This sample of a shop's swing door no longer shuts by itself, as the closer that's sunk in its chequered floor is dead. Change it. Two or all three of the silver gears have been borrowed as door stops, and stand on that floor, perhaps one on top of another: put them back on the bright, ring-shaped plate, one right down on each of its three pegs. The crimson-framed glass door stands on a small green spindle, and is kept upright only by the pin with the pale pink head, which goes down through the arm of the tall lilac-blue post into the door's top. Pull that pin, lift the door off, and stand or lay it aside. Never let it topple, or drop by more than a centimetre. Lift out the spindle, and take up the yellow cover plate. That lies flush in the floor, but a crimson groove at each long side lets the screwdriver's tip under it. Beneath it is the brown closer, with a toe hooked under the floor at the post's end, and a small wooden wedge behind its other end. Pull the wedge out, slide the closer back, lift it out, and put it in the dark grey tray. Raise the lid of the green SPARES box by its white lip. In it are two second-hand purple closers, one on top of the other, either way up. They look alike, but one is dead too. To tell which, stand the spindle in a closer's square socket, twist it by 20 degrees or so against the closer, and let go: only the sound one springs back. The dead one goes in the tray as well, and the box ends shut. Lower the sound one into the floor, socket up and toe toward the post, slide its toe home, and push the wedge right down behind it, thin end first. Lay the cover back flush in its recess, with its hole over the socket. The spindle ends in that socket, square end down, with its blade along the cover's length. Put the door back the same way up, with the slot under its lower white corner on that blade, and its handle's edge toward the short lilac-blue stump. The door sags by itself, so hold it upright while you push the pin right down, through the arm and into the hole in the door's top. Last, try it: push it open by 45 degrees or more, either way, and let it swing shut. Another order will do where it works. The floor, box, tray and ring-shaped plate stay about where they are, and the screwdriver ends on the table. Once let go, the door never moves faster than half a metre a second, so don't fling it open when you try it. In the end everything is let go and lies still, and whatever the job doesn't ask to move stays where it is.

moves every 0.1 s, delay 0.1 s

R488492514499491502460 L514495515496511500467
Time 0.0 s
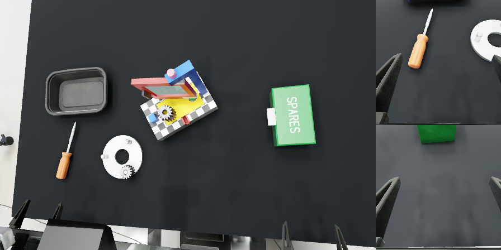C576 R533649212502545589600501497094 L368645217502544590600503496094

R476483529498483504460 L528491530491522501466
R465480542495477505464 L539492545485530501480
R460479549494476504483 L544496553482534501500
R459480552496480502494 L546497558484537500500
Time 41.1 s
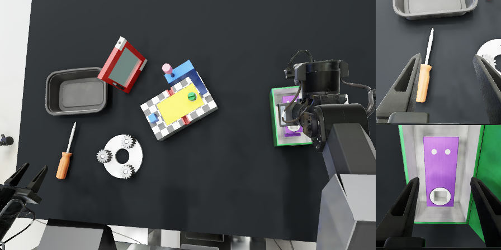C576 R531660277498596527600500507053 L365639241508557582600500490054

R497503500
hold
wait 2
R499501499
hold
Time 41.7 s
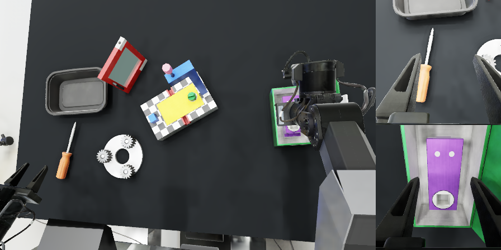C576 R530661277498597526600500507053 L365639241508557582600500490054

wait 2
R500506496
R500511493
R500515494
R501515497
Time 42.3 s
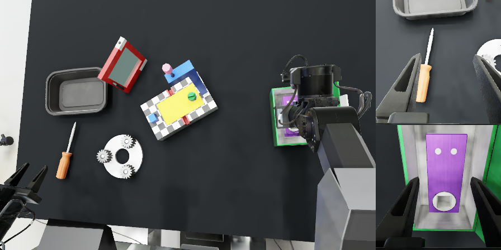C576 R530664276498597525600500507053 L365639241508557582600500490054

R501512499
R501510499
R501506500
R501502499
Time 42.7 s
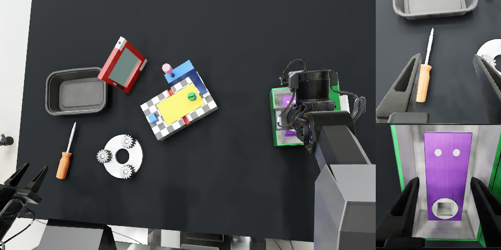C576 R530668276498597526600500507053 L365639241508557582600500490054

hold
hold
hold
R501500500500500500460
R500500500500500500460
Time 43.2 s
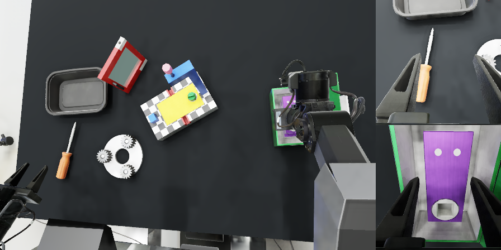C576 R530669275498597526600500507040 L365639241508557582600500490054

R500500500500500500460
R500500500500500500461
R500500500500500500461
R500489500
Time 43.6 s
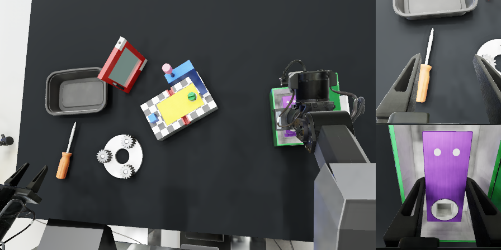C576 R530669275498597526600500507040 L365639241508557582600500490054

R500478500
R500472501
R500465506504500500490
R486467500503493499490
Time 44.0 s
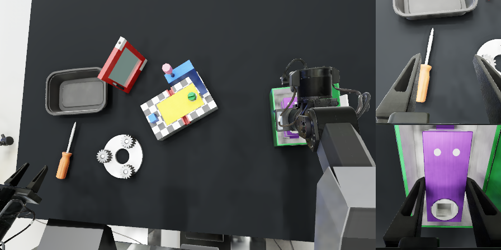C576 R530664274498598522600500507040 L365639241508557582600500490054

R473471494501486499490
R451484486499475499490
R440494481498469498490
R433504477497466500490
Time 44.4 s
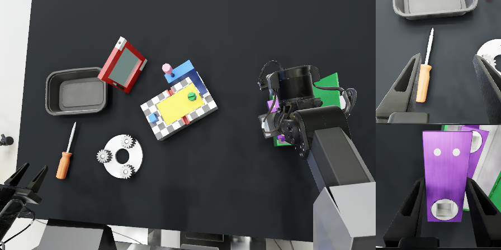C576 R518656270496598520595497530040 L365639241508557582600500490054

R435510476497466501490
R439514477499468503490
R442515479500470504490
R448514480501474503490
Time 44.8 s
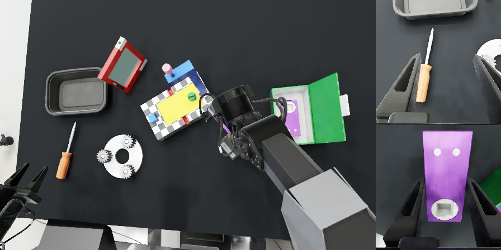C576 R494661261487598513572501569040 L365639241508557582600500490054

R451513482501476503490
R456512483501478503490
R459511485502479503490
R464510487502482502490
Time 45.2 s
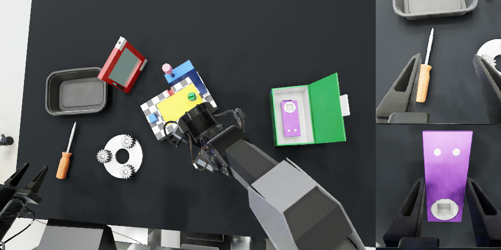C576 R476667254480598508545502589040 L365639241508557582600500490054

R467509488502484502490
R477512493501490502490
R486516497501495502490
R495516500
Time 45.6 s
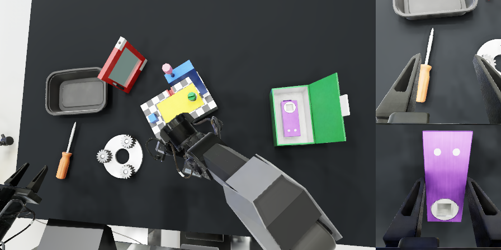C576 R466672250477597506528501596040 L365639241508557582600500490054

R498515500
R499510501
R499506502
R499502502
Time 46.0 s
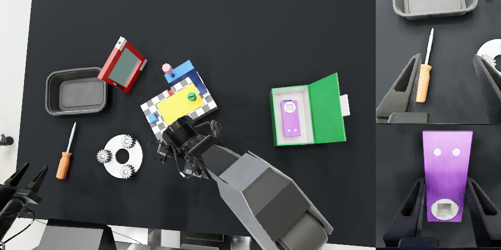C576 R466678249477597505527501596040 L365639241508557582600500490054

hold
R500499502
R499499502
R499499502
hold
R500500501500500500517 L500500500500500500484
